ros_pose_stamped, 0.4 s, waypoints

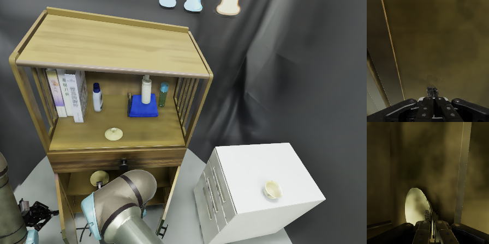R 579 118 -366, 84 8 -54, -54 -5 -84, 4. L 438 292 -324, 28 -76 -59, -94 -35 1, 0. Camera -2 2 711, 67 -28 -68, -19 -96 20
right_pose: {position: {x: 0.5791, y: 0.1180, z: -0.3656}, orientation: {x: -0.649, y: 0.592, z: -0.321, w: 0.355}}
right_gripper: {position: 0.0043}
left_pose: {position: {x: 0.4378, y: 0.2915, z: -0.3238}, orientation: {x: 0.734, y: -0.504, z: 0.370, w: 0.263}}
left_gripper: {position: 0.0003}

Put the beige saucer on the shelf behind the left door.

right_pose: {position: {x: 0.5783, y: 0.1190, z: -0.3634}, orientation: {x: -0.649, y: 0.591, z: -0.321, w: 0.356}}
right_gripper: {position: 0.0193}
left_pose: {position: {x: 0.4378, y: 0.2914, z: -0.3237}, orientation: {x: 0.734, y: -0.504, z: 0.370, w: 0.263}}
left_gripper: {position: 0.0000}
